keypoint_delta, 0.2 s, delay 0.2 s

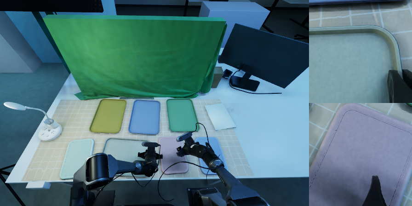R 187 789 293, -24 87 43, 89 2 45, 58. L -8 848 289, 0 78 63, 100 5 -6, 9. Camera 870, 2 78 63, 100 -2 0

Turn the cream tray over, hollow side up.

R503501503501499499495504490 L500497500518499500485499501
